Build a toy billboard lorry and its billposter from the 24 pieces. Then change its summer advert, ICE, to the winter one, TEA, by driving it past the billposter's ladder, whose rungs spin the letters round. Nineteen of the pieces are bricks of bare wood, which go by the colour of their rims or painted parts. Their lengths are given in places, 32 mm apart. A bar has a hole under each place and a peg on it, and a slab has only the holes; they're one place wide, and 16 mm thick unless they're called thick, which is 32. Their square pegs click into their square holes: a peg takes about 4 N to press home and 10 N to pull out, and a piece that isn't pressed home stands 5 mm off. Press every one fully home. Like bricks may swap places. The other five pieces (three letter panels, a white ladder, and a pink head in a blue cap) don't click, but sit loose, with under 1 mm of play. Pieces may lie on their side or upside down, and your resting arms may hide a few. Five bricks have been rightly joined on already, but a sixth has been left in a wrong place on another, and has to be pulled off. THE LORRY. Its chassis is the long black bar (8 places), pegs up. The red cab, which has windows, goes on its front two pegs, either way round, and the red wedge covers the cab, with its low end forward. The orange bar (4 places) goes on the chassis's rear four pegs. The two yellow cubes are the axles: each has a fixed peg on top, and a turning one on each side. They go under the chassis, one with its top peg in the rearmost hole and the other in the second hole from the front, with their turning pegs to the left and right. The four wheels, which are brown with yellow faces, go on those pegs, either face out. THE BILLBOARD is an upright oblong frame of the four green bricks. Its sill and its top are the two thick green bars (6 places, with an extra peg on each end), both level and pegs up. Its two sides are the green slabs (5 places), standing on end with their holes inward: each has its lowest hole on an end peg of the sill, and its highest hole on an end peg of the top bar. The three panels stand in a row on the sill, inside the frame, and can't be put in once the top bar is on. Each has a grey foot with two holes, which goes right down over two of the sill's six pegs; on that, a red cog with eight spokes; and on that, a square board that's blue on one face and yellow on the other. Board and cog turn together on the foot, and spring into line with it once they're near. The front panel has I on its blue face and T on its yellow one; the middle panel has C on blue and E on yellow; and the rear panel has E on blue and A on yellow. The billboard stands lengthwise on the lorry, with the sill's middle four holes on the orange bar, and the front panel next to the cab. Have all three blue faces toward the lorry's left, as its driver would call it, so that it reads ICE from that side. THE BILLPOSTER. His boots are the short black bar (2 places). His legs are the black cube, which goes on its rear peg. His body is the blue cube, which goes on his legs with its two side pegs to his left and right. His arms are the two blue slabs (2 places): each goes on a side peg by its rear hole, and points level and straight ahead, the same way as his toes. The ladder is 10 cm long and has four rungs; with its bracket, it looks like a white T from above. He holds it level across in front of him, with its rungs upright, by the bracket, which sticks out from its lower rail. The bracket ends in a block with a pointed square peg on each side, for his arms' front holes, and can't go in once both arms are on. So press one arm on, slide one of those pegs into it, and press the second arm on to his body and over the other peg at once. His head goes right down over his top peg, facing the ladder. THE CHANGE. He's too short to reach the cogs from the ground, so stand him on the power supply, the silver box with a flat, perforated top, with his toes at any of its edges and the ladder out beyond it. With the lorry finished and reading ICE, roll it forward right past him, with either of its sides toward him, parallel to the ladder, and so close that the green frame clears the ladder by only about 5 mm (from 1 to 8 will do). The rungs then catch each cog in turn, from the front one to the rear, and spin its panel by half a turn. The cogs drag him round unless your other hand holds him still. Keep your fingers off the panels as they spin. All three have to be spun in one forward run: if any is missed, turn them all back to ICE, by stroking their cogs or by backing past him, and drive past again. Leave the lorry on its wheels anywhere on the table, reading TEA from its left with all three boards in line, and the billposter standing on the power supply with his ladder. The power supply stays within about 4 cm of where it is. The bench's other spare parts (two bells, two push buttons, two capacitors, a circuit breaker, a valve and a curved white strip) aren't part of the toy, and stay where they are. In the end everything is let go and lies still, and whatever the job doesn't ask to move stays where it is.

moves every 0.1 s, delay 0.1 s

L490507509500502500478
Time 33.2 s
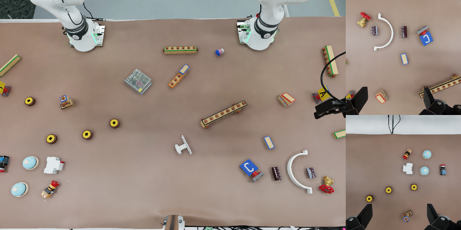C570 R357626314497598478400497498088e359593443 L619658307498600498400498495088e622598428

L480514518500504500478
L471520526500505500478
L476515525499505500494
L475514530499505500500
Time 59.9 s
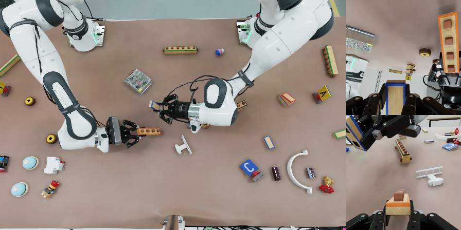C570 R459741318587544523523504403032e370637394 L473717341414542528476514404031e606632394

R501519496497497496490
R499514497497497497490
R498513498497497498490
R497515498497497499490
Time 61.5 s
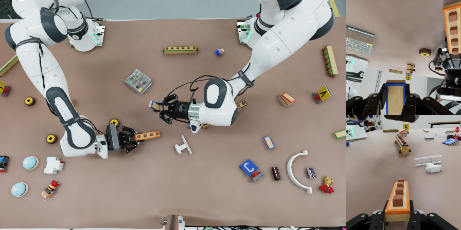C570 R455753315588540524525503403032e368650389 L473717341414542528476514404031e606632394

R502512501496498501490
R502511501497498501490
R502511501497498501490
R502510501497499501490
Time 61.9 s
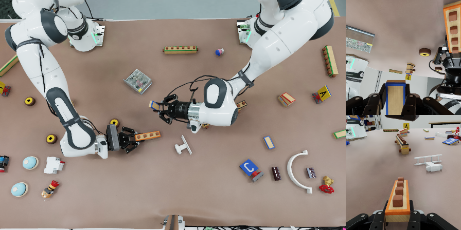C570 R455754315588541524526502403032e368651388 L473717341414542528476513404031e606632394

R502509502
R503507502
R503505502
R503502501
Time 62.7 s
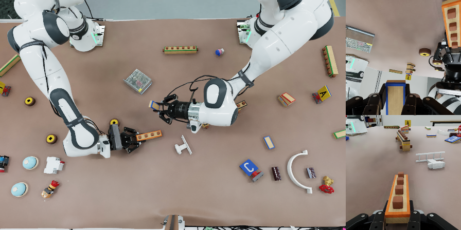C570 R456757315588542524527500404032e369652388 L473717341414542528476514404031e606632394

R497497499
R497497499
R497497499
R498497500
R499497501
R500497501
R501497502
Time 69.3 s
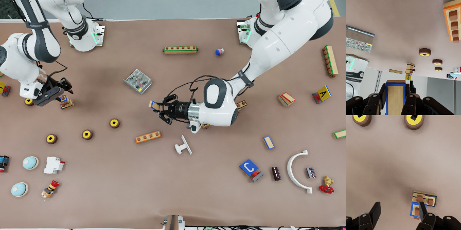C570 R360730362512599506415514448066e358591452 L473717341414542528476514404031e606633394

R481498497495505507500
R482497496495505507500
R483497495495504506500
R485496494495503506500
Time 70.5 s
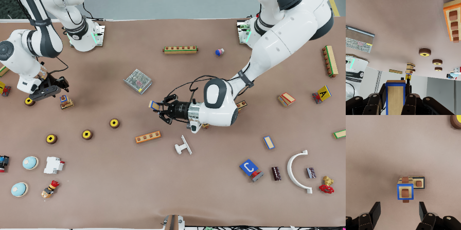C570 R351734368502600504408504461066e357591456 L473717341414542528476514404031e606633394

R496491487496498503500
R496491487496498503500
R497492489496499502500
R498494492
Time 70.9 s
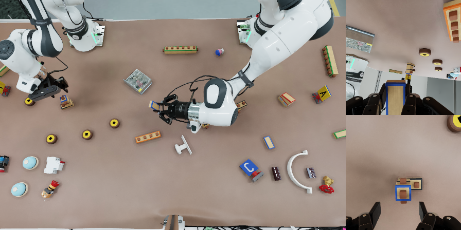C570 R350732366500600501409501459066e357591456 L473717341414542528476514404031e606633394

R499497495
R499500498
hold
hold
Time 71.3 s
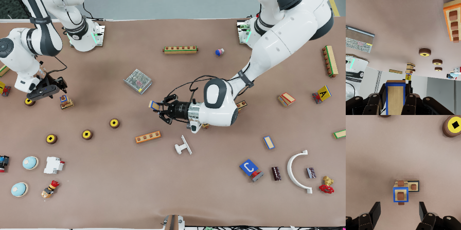C570 R350731365500600499409500459066e357591457 L473717341414542528476514404031e606633394

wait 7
R500513500
R500522500
R500529501
R501525502
R501523502
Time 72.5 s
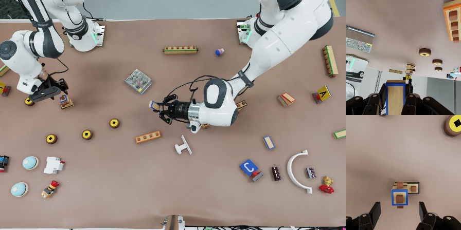C570 R350737365499600499409499459066e357591453 L473717341414542528476514404031e606633394

R502518501
R502515500
R502513500
R503512501
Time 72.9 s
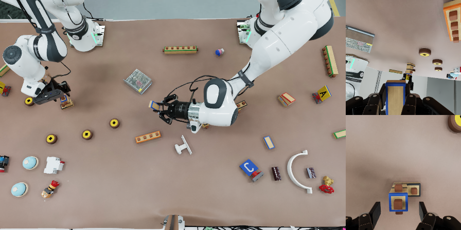C570 R349741365499600500409499459066e357592448 L473717341414542528476514404031e606633394

R503512501
R503512501
R503512501
R503509501
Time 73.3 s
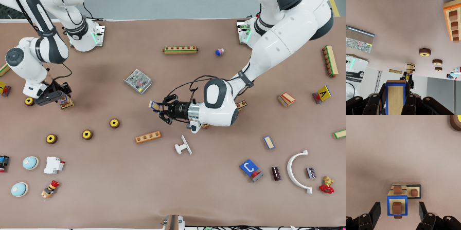C570 R349744365499600500409499459066e357593445 L473717341414542528476514404031e606633394

R504506501
R504503501
R504502501
R504501500
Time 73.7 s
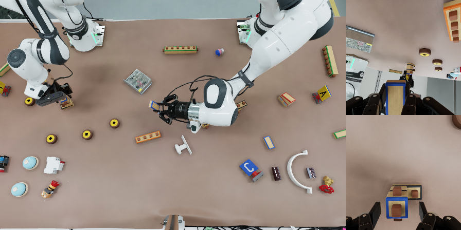C570 R349746365499600500409499459066e357593444 L473717341414542528476514404031e606633394

R503501500
R503501501
R503501501
R503501501
R502501501
hold
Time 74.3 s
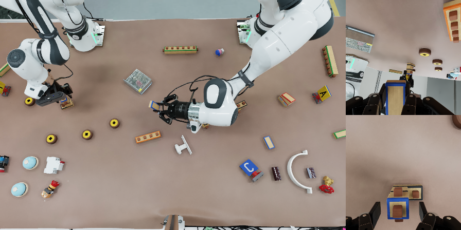C570 R350746365500600500408500460066e357593443 L473717341414542528476514404031e606633394

R501500501501499499460
R500500500501499500460
R500500500501499500460
R499500500501500500460
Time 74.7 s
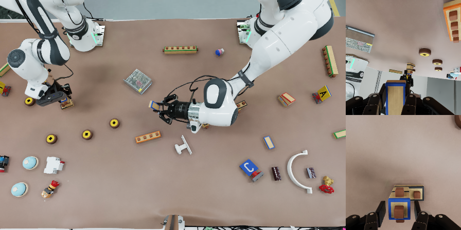C570 R350746365500600500409500459043e357593443 L473717341414542528476514404031e606633394

R499500500501500500466
R499500500501500500469
R499500500501500500469
R499500500501500500469
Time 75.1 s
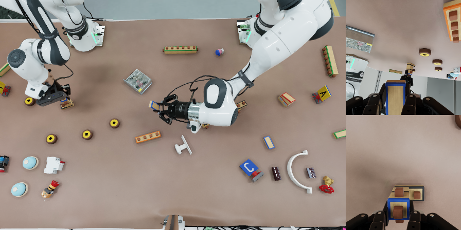C570 R350746365500600500409500459032e358593444 L473717341414542528476514404031e606633394

R500487500 L501502501506496498490
R500475500 L502503501513492496490
R512467498500497499490 L503504502516489495490
R524460495498494498490 L504503503517488495490
R531460495497492497490 L504503503514489496490
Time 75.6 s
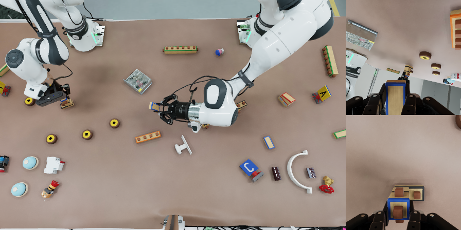C570 R352742365501600501410501457032e358593446 L473718341413542527484528405031e606632394

R539463496496491496490 L505503504513489495490
R542466496496490496490 L506503504513489495490
R544469496496489495490 L506504504513489495490
R532476497497492496490 L505503503510491496490
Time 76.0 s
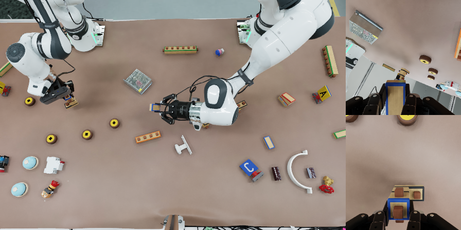C570 R364734363505600498415503448032e359591453 L474719341413541526493542409031e606632394

R533478496497491496490 L505504503510491496490
R535479495497491497490 L505504503510491496490
R542478494497489496490 L506504504512490495490
R534480495497492497490 L505503504509492496490
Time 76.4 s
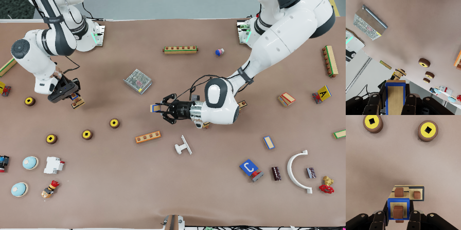C570 R375730361509600497420505440032e360591455 L474719341412541524500552414031e606631395

R536482495497491496490 L506503504509491496490
R537484494496491496490 L506503503510490496490
R543485493496489496490 L506504504512489495490
R534487494496492497490 L506504504509492496490
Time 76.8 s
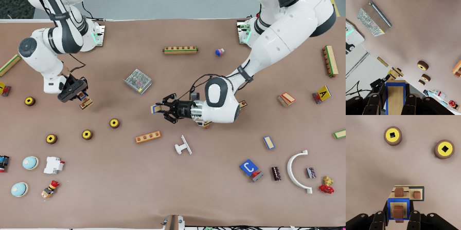C570 R385728360512599496426506433032e361591456 L475720342412541523507559420031e606630395

R537489493496492497490 L506504504510492496490
R538492491495491496490 L506504503511491496490
R544494488494489495490 L506504504513490496490
R535496488495492497490 L506504504509491496490
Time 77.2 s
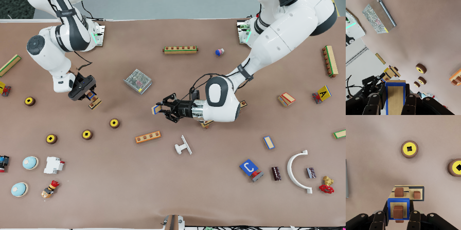C570 R396726360517598494433507426032e363591456 L476720342411541522513568428031e606629396

R537498487495492497490 L506504504509491496490
R539499486495491497490 L506504504510491496490
R545499484494490496490 L507504505512490496490
R536499486495492497490 L506503504510492496490
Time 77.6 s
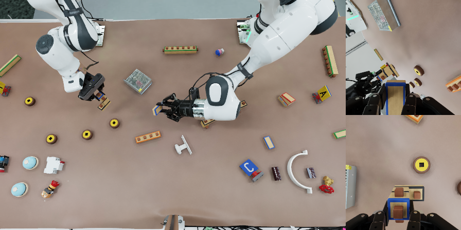C570 R407725358520598492441506419032e365591454 L476721342411540520520575437031e606629396

R538499485495492497490 L507504504510491496490
R541499485494491497490 L507504504511491496490
R547499484493490496490 L507504504512490496490
R538499486495492497490 L506504505509492496490
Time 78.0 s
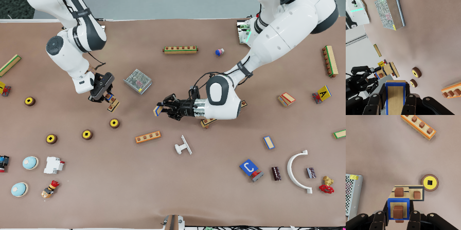C570 R420725356525596490451503413032e368592450 L477722343410540518526582449031e606628397

R539501486495492497490 L507504504510491496490
R540503485494492496490 L507504504511490496490
R546504484493490496490 L507504505513490496490
R537503486494493497490 L507504505510492497490
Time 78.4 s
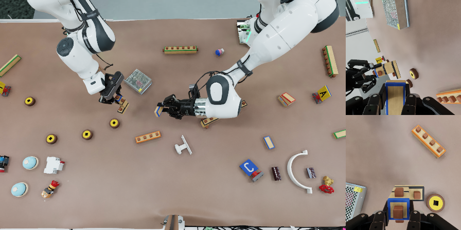C570 R430726354528595489459501409032e371594446 L477722343410540517531586459031e606627397

R539506486494493497490 L507504505510492497490
R541508486494492496490 L507504504511491496490
R546510485493490496490 L507505505513490496490
R537508486494493497490 L506504505510492496490
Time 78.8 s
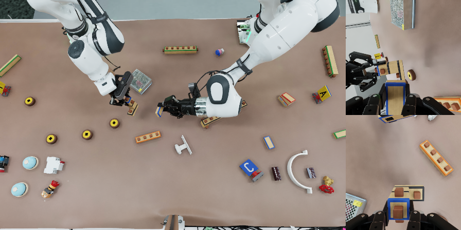C570 R442729352532594487469497405032e375596440 L478723343410540515535590473031e606627397

R538509486494493497490 L499506505506494497490
R537509486494494496490 L494508505503495497490
R537508486494493496490 L491509505502496498490
R534507487495494496490 L489510505502496498490
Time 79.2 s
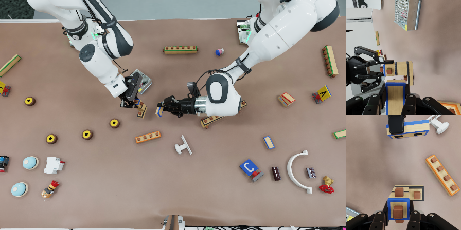C570 R451732351535593485475494403032e379599435 L477724344410540515537590478031e606627398

R529505487495495497490 L490509502502496499490
R524501488496497497490 L494508499501496499490
R521497489497499498490 L496507497501497500490
R518495490497500498490 L498506496501497500490
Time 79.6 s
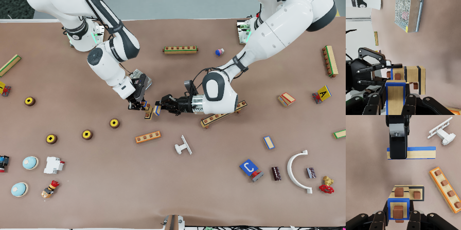C570 R458735349537592485481491402032e382602431 L475725346410541514538590480031e604627398

R517494491497500498490 L498506496501497500490
R515494491 L498506496501497500490
R514495491 L497505497
R513495491498500499490 L497505497
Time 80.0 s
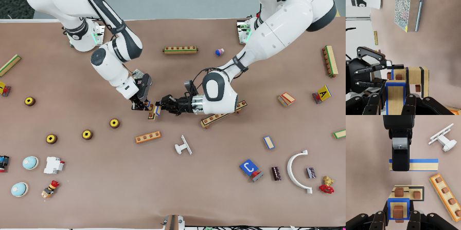C570 R462734349538591484482491402032e383603430 L475725346410542514539590480031e604627398

R511495491 L497504498
R507496491 L497502498
R505497492 L498500499
R503497492
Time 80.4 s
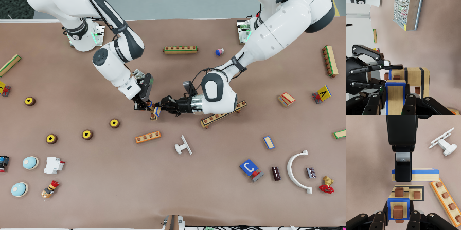C570 R465734349539591484483490402032e384604429 L474727345410542512539590482031e603628398

R503497492
R502496492
R502497493
R501498495
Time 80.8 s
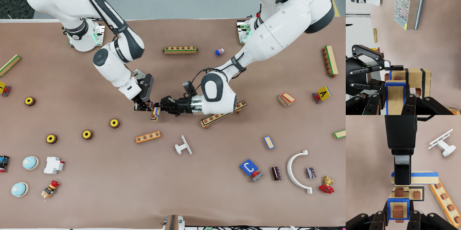C570 R465733347539590483483490402032e384604429 L474726345410542512539590482031e603628397

R500500497
hold
hold
hold
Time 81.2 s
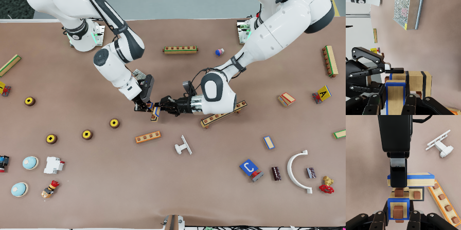C570 R465733347539590483482489402032e384604428 L474726345410542512539590482031e603628397

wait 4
L501501502
L501501502
L500502502
L499503502
L499503501
L499502500
hold
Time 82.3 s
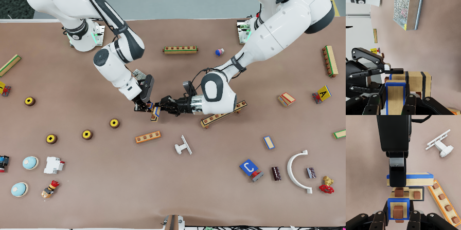C570 R465734346539590483482489402032e384604428 L474727345410541512539590482031e604628397

hold
L497501499
L496501499
L496501499
L497501499
L497501498
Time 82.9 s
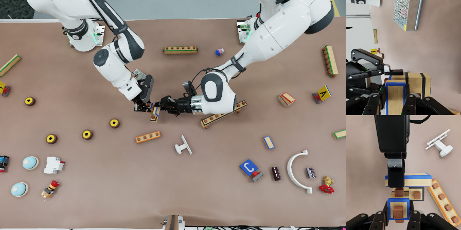C570 R465734346539590483482489402032e384604428 L474727346410541513539590482031e603629397

L497501498
L497501498
L497500498
L497500498
L498500498
L499500498
hold
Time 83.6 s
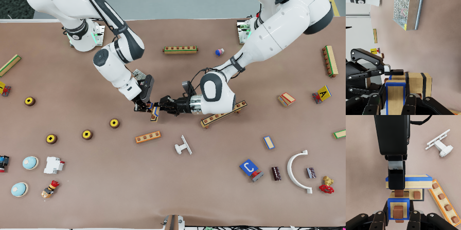C570 R465734346539590483482489402032e384604428 L473727345410541512539590481031e603629397

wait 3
L500501500
L498502500
L498501500
L498501500
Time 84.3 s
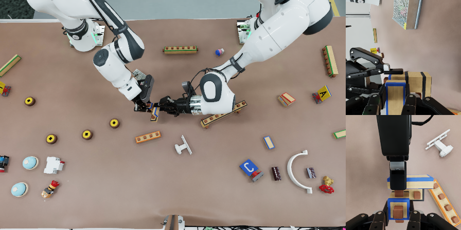C570 R465734346539590483482489402032e384604428 L473727345410541512539590481031e603629397

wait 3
L499501500
L498501501
L498501501
hold
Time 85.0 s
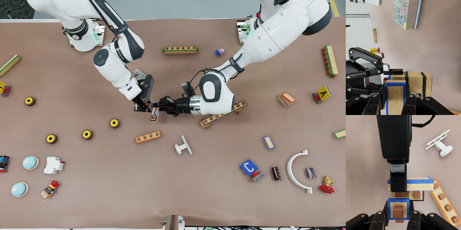C570 R465733346539590483482489402032e384604428 L472728345410541512539590481031e602629397

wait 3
L499501500
hold
L498501500
R502498501 L496502501
R504496500 L495502502
R506495500499500499490 L494503503
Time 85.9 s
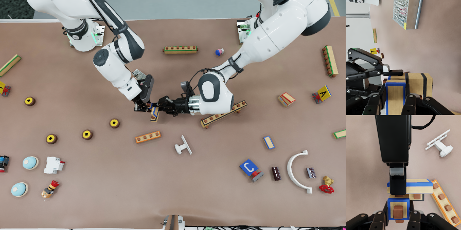C570 R465733346539590483482489402032e384604428 L471728345410542512539590481031e602630397

R508494500 L493503504500501500490
R510493500 L492503505
R512491499 L491504506
R514490499499500498490 L490504507
